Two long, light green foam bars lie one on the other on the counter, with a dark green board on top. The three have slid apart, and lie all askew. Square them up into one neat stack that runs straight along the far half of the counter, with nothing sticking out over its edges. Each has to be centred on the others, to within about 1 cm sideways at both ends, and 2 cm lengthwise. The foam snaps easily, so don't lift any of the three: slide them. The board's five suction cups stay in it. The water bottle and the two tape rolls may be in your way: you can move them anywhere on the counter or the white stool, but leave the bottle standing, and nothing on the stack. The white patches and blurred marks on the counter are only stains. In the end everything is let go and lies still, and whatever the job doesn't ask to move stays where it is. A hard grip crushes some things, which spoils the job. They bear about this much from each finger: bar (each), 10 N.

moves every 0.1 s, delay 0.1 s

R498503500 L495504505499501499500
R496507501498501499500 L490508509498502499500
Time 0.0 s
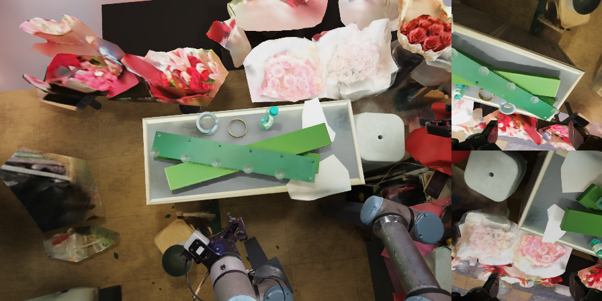C582 R656690306478586546410501455087 L492688226478586546410500457087

R492514501497501499492 L478518521496505497490
R488521502495502498492 L467526531494507496490
R482531503493503497483 L455535543493509495482
R478539503491503497484 L446542551491511494482
R473546504489504496481 L440547556490512493477
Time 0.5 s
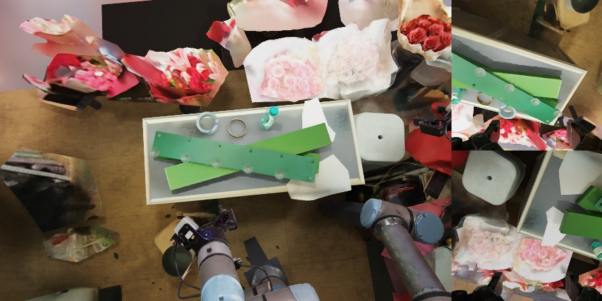C582 R653695307481589542410501457079 L484695235484589542407501463077

R470552504488504496481 L437550559490513492483
R468556505487505495479 L435552560490513492478
R467558505487505495480 L434552560489514492483
R466559505486505494478 L434553561489514492478
R466559504486505494480 L434553561489514492483
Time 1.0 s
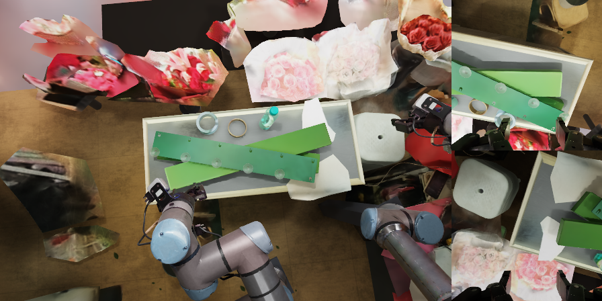C582 R645709308486594532408499461055 L467709251495594534404504474059

R465559504486505494479 L434554561489514492478
R465559504486505495479 L434554561489513491483
R465559504486505495480 L434554561489513491478
R465559504486505495480 L434554561489513491483
R466560504486505495479 L434554560489514492477
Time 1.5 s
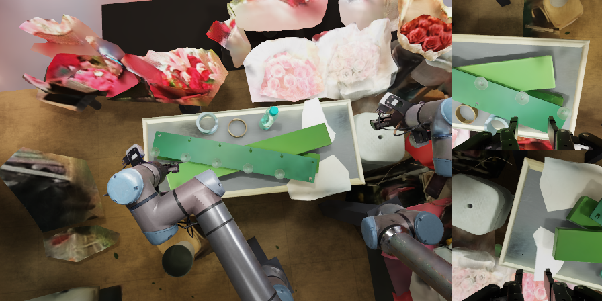C582 R634729310493598517406499466028 L446726271508597521401511488035

R466560504487505494480 L434554560489514492482
R469561504487504495480 L434554560489514492477
R472562504488504495481 L435554560489514492482
R478561503491503496490 L437559558488514492477
R482560503494502497491 L440563555488514492483
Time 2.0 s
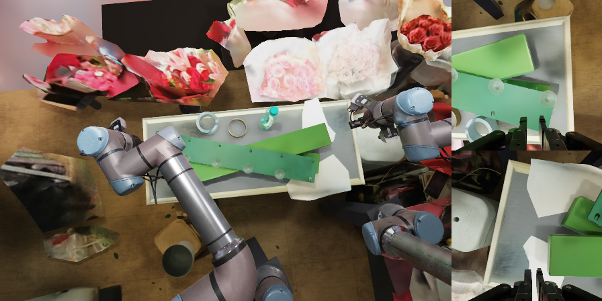C582 R624747311498600503404499471000 L426741290518598508402518501014

R488555501496501498500 L452570543491511493486
R492550500 L464575532494507495491
R496540500 L478568519496504497495
R498531500 L487558510498502499500
R499520500 L493540505
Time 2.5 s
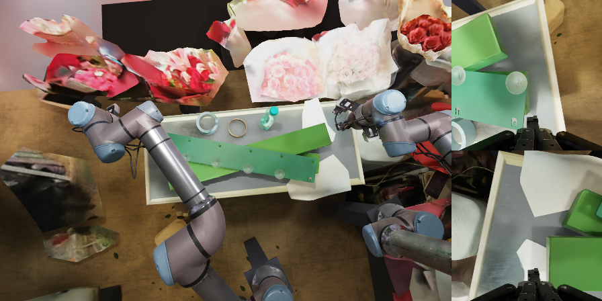C582 R622762311500600500404500472000 L414761302524597498403524508000

R499513500 L496525502
R500507499 L498515500
R500504499 L499509500
R500502499 L499505500
L499503500
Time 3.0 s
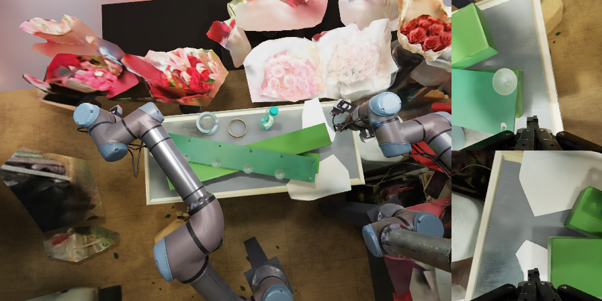C582 R621764311500600500404500472000 L413767302524597498403524508000

L500502500
hold
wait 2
R500508501 L500508500
R501516502 L500517500
R501529502 L500532500
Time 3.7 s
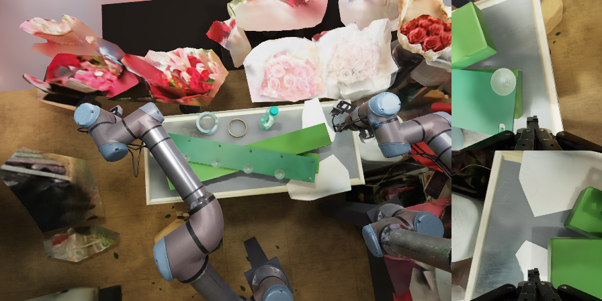C582 R621765311500600500404500472000 L413768302524597498403524508000

R501540502 L500545500
R497541500 L500555500
R493538499 L501562500
R486528496 L505557500
R480518494 L508550499
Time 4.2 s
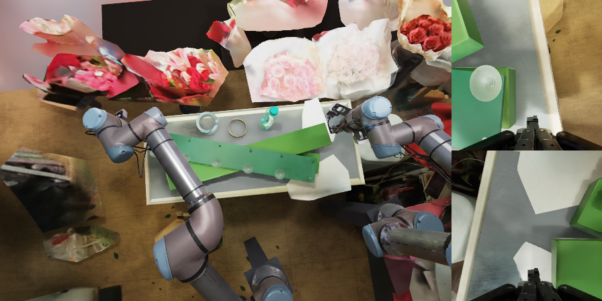C582 R620777311500600500404500472000 L413783302524597498403524508000

R475510492 L516535499
R473505492 L523522499
R471501492 L526510499
R470500492 L528501500
R471499492 L522498500
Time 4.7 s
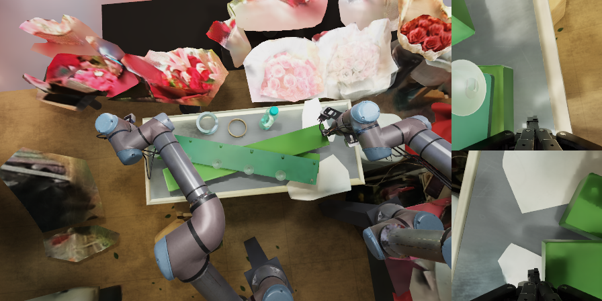C582 R613779309500600500404500472000 L418793301524597497403524508000

R472499492 L515497500
R479499494 L509496501
R486499496 L505496501
R492499498 L503496501
R496499499 L502497502
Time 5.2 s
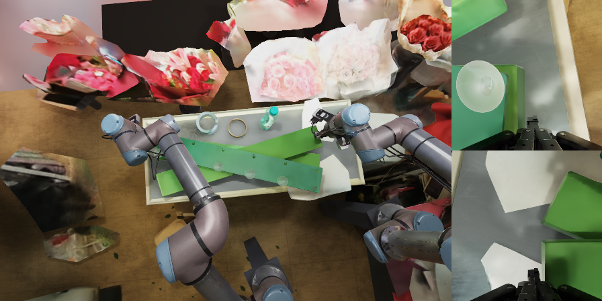C582 R607779307500600500404500472000 L422793301524597497403524508000

R498500500 L501497502
L500498501
hold
hold
hold
hold
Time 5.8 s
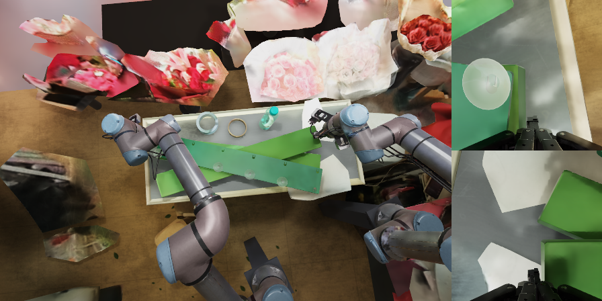C582 R606779307500600500404500472000 L422792301524597498403524508000

hold
hold
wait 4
R507499502500501500500 L498499500
R514499504500502500500 L497497500
R522499499500504500500 L497494500
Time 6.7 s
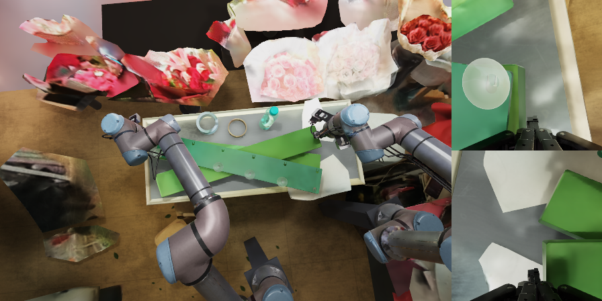C582 R607779307500600500404500472000 L422792302524597498403524509000

R527499493501506500500 L497493500
R525499471501508500500 L498492500
R522499450501509500500 L499491500
R519500428500511500500 L499490500
R517500413500512500500 L499490500
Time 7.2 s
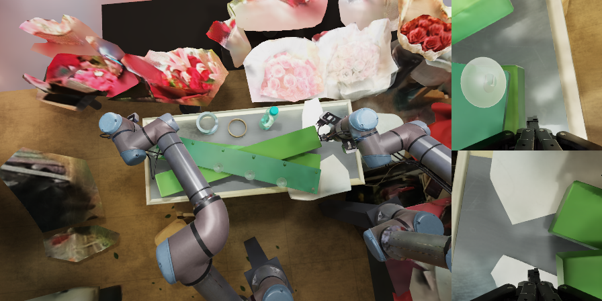C582 R614779300500600500402500479000 L421789302524597498403524508000

R514500403500513500500 L499489500
R514500398500514500500 L500489500
R509501394500514500500 L500489500501503505500
R504501393500514500500 L501489500501505509500
R496502393500514501500 L502487500502509515500
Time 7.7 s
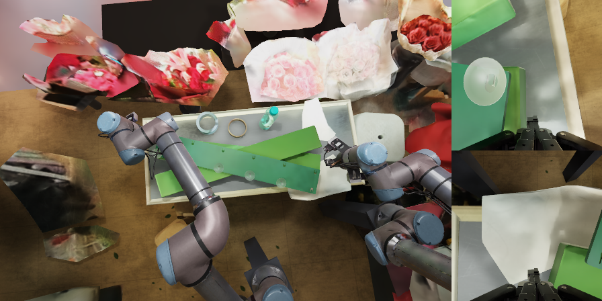C582 R618779270500600500400500493000 L421786301522598498403522509000

R488502393500514501500 L504486501503511519500
R480502395500514500500 L504486500503511519500
R475502396500514500500 L505488500503511518500
R455502418499515500500 L509491499502508513500
R438503439500516500500 L514494498501505508500
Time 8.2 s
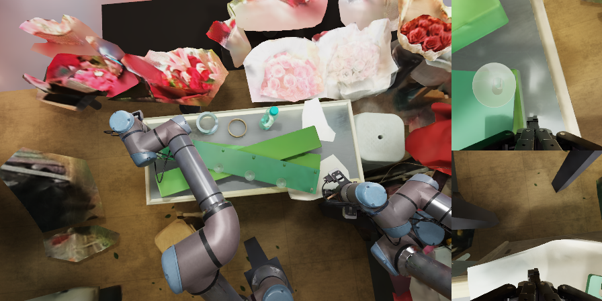C582 R612779239500600500400500508000 L422782301504600499402504520000

R429504469500515500500 L517496497501503505500
R425504491500514500500 L519498497
R439504507500510500500 L515499497
R453503517500506500500 L511499498
R469502516500503500500 L507499499
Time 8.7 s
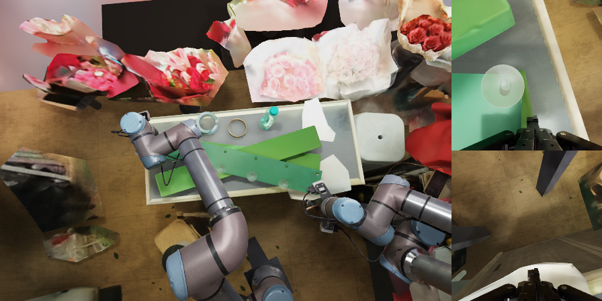C582 R592780234500600500402500522000 L426781300500600500403500523000

R482501512 L504500500
R490500507 L503500501
R495500504 L502500501
R497500502
R498500501
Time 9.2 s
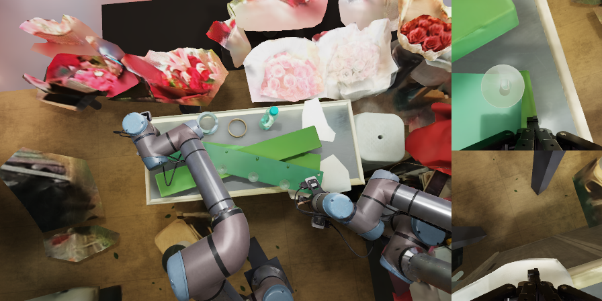C582 R588781237500600500403500523000 L427781300500600500403500523000

hold
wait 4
L492500502
L485500504
L484500522
L484503537
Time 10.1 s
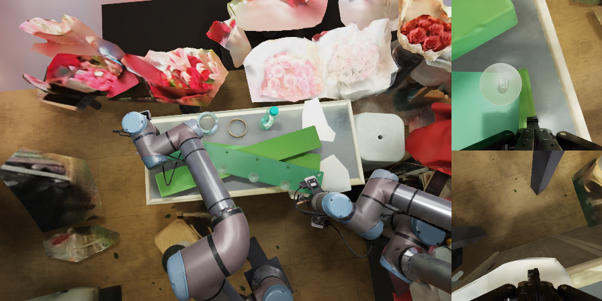C582 R588781237500600500403500523000 L425781301499600500403499523000

L501503554
L518503566
L545504551
L565505532
L570505511499501499500
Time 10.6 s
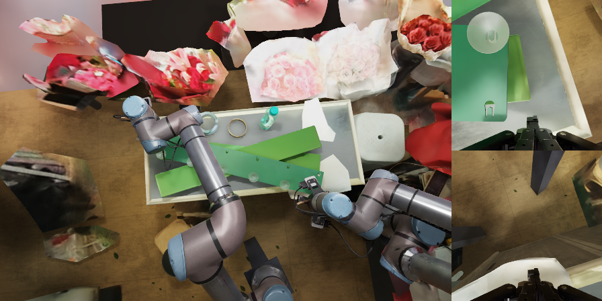C582 R588781237500600500403500523000 L430781317500600500403499523000

L570504495
L556501486
L544501481
R502500505 L527501480
R503500510 L515500481
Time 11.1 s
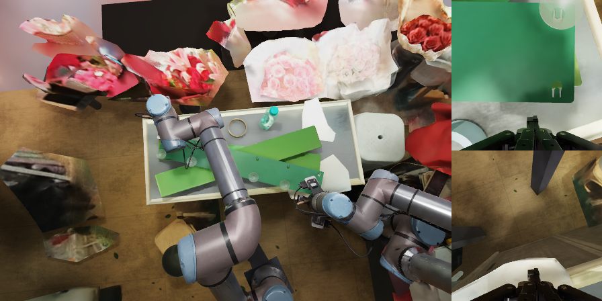C582 R588781237500600500403500523000 L448782314500600500403500524000

R506500517 L505500480500499500500
R508500523 L499500479
R509500528500497500500 L494500478500496500500
R510500531500494500500 L491500477500493500500
R511500536500491500500 L488500474500490500500
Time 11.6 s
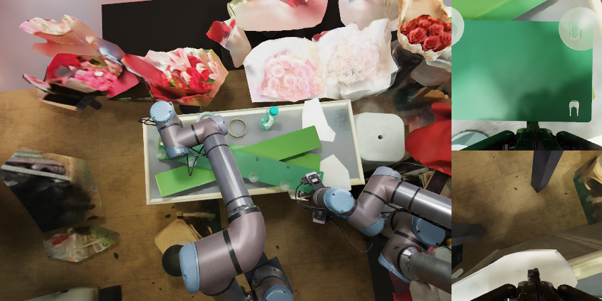C582 R589780242500600500402500522000 L449782309500600500403500523000

R512500540500488500500 L487500472500488500500
R512500543500487500500 L486500470500486500500
R512500546500486500500 L486500469500485500500
R510500544500487500500 L487500470500486500500
R509500541500487500500 L489500472500487500500
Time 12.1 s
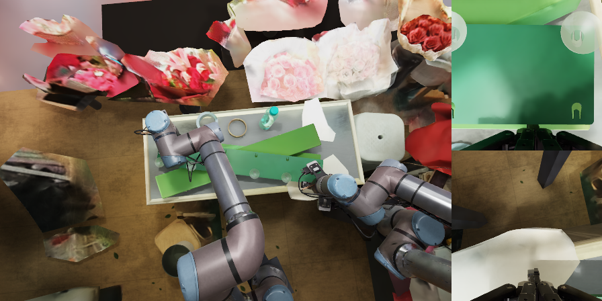C582 R593780253500600500401500510000 L445782301500600499401500510000

R507500536500489500500 L491500475500489500500
R505500531500491500500 L493500479500490500500
R504500526500492500500 L494500482500492500500
R503500523500493500500 L495500484500493500500
R502500517500495500500 L496500488500495500500
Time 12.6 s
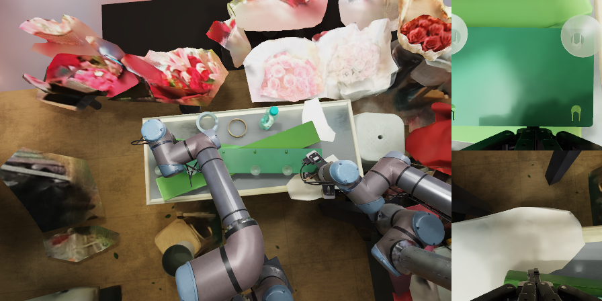C582 R595780263500600500400500499000 L442782294500600499400500499000

R502500512500497500500 L498500492500496500500
R501500507 L498500495
R501500504 L499500497
R500500502
R500501502
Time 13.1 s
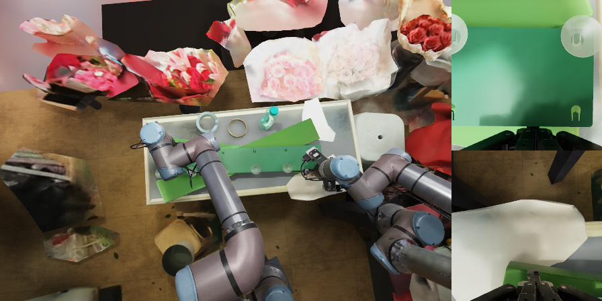C582 R595780267500600501400500495000 L442782291500600499400500495000

hold
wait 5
R499496493 L499497507
R498493486 L497494513
R498478482 L499480517
R497463480 L502469518
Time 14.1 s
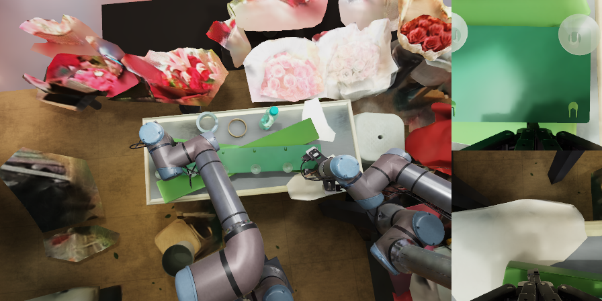C582 R595779265500600501400500495000 L441780293500600500400500495000

R496449497499498499500 L509452506501500500500
R494438515498496499500 L516439494501499500500
R491450542497493499500 L521446469503495501500
R488464564496490499500 L525459447505491501500
R485479581496488499500 L527477427506488501500
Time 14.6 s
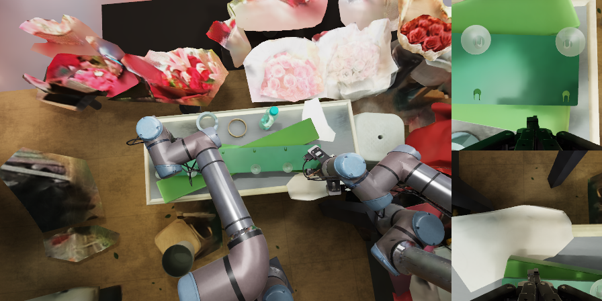C582 R593765269500600499400500492000 L445766291500600501400500492000

R484490591495487499500 L528489416507486502500
R483496596495486499500 L527496409507485502500
R483499599495486499500 L527501407507485502500
R483500600495485499500 L527502405507485502500
R483501600495485499500 L527503405507485502500
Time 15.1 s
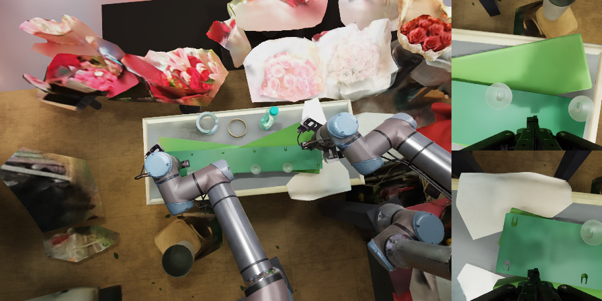C582 R588762298502600494403501478000 L452763265497600508402499478000

R483503600495485499500 L527506405507485502500
R483505599495485499500 L527508405507485502500
R487527581495488498500 L522529424508487502500
R490549564495490498500 L516549442508490502500
R495566539495494498500 L510564465508494502500
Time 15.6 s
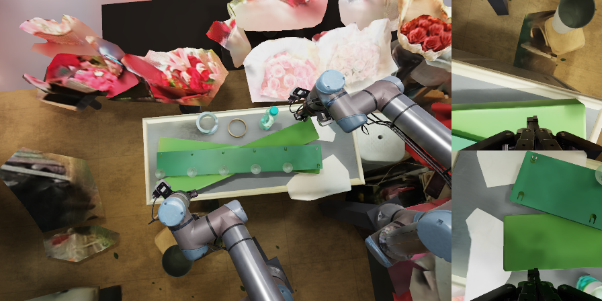C582 R583764324504599490406500465000 L459766240494599515406499465000

R499576521495496498500 L504572483507496502500
R500568509497498499500 L502564493506498502500
R501557502 L500554498504499502500
R504540494 L498537504
R506525488 L496523509
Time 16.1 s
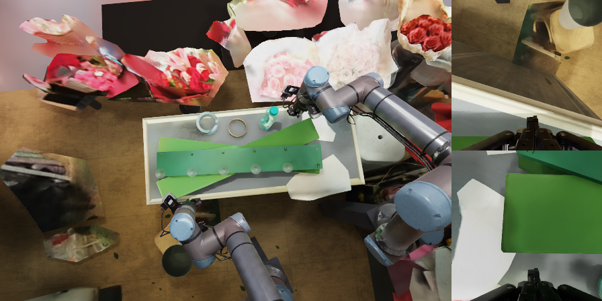C582 R583785331506599487408500461000 L460785235491597522408500461000

R509514482499501499500 L493514515
R511507476 L491508521500501500500
R514503473497504499500 L488504527500504500500
R517501470495507498500 L486502530500507500500
R519501467493510498500 L485502534500511500500
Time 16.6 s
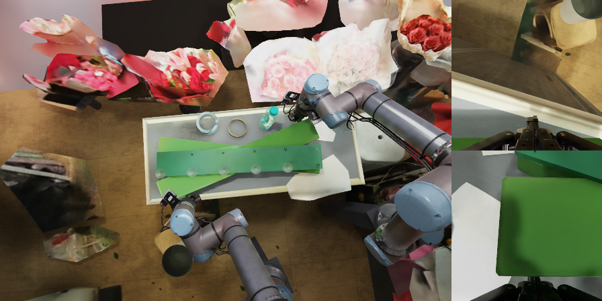C582 R585788326506599485408500462000 L458788239490597522408500461000

R522501465492513497500 L483501537500513500500
R522501463491514497500 L483501540500514500500
R522502461491515497500 L483501541500515500500
R520502460491515498500 L484501542499515500500
R519502459491516498500 L485502543499515500500
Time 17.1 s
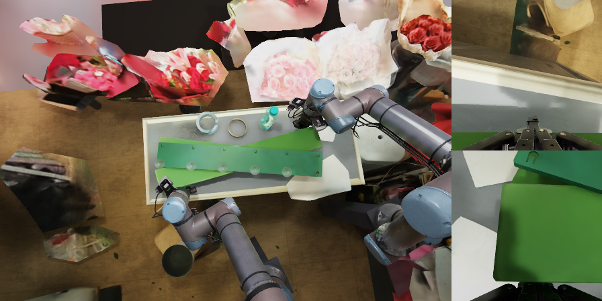C582 R592789315506597476403500475000 L453788252494597524403500475000

R517502459490516498500 L486502544499515500500
R516502458490516498500 L488502544500516499500
R514502458490515499500 L490502545500516499500
R512502457490515499500 L491502545500516499500
R510501459491514499500 L492502543500515500500
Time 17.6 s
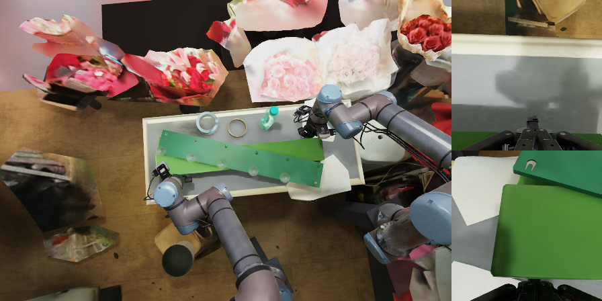C582 R596790304503594466401500490000 L449788263497597524401500489000

R508501461491514499500 L493502541500514500500
R507501466492512500500 L495502536500512500500
R505501470493511500500 L497502532499510500500
R504501474494509500500 L498502527499509500500
R503500477495508500500 L499502524499508500500
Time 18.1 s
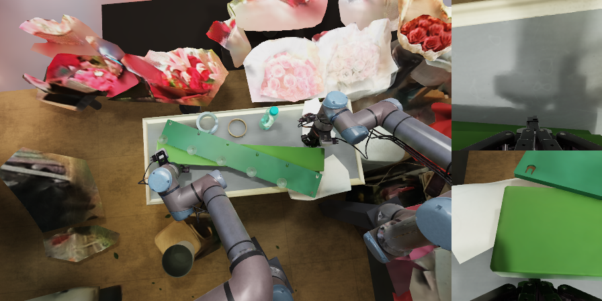C582 R598791292498591458400500504000 L447788276501597524400500504000

R502500483496506500500 L499501517500506500500
R501500489497504500500 L500501511500504500500
R501499493 L500502507
R501499496 L501502504
R501499497 L501502502
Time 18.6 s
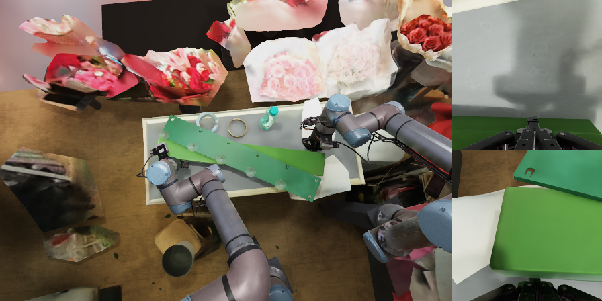C582 R599791289496589455400500509000 L447788280502597524400500509000

R501499498 L501502501
L501502501
hold
hold
hold
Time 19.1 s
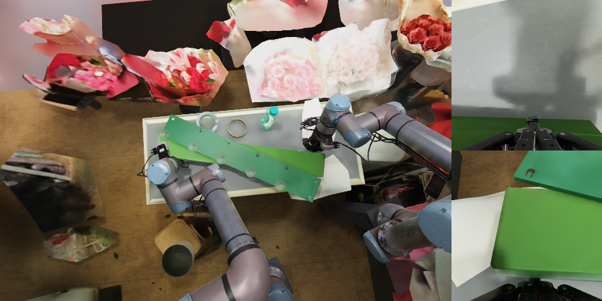C582 R599791288496589454400500509000 L447789280502597524400500509000

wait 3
R502498508 L500497494
R504496516501501500500 L499495487500501500500
R505486524502502500500 L499484482499502500500
R507477529504502500500 L499472478497503500500
R506455525509502499500 L499453482495502500500
R504435520513501499500 L499437486492501501500
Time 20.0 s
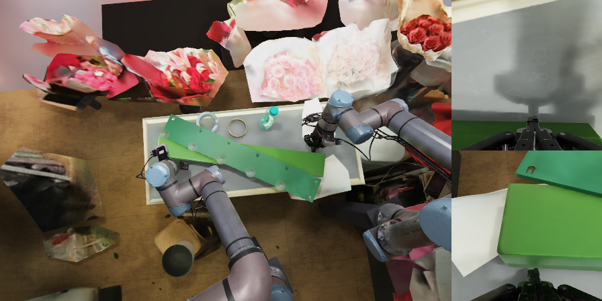C582 R600788293495590456401500511000 L447786277503597523401500511000

R499424502517503498500 L501431506491503502500
R493420484520504497500 L504430524490505502500
R485438456519506497500 L509447547490508502500
R479458433517509496500 L512464565491510502500
R474476417515511497500 L514479577492512502500
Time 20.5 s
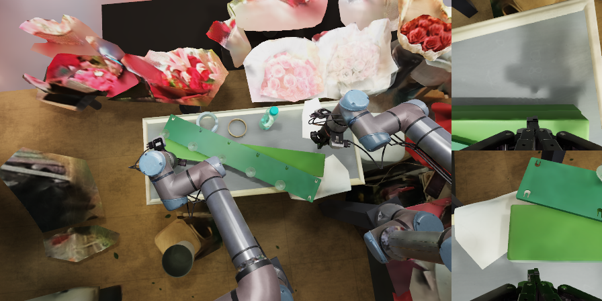C582 R599766290497596473401501515000 L448766282502599513401500516000

R471488407513512497500 L516490584493513502500
R470494402513512497500 L516495588494513502500
R469497400512512497500 L517498590494513502500
R469498399512513497500 L517499590494513502500
R469498399512513497500 L517500591494513502500
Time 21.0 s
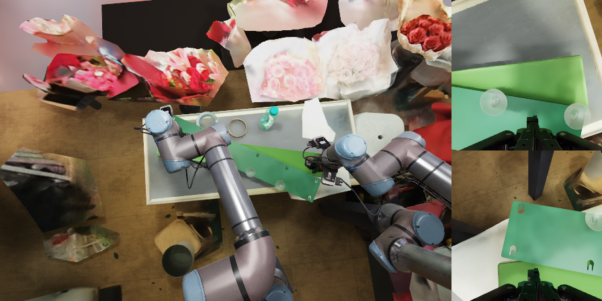C582 R589763262498599487404502528000 L453764308501600506404500529000

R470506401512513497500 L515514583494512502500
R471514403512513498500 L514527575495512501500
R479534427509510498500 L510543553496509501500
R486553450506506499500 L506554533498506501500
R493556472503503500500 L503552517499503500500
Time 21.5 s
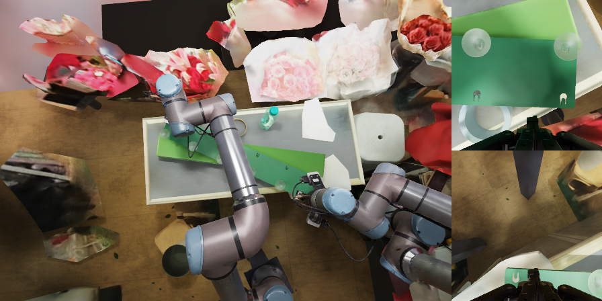C582 R581766237500600498408501539000 L457769329500600501408500539000

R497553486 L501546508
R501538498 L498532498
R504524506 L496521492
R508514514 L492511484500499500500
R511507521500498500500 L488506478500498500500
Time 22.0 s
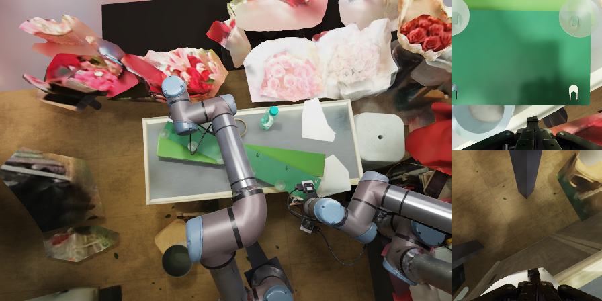C582 R580780233500600500409500541000 L458782331500600500409500541000

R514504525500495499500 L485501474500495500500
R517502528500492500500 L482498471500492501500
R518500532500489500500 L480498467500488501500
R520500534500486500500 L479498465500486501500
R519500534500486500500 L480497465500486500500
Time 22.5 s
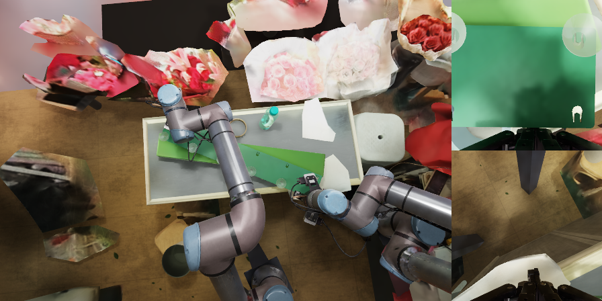C582 R585780241500600500406500534000 L453783323500600500406500534000

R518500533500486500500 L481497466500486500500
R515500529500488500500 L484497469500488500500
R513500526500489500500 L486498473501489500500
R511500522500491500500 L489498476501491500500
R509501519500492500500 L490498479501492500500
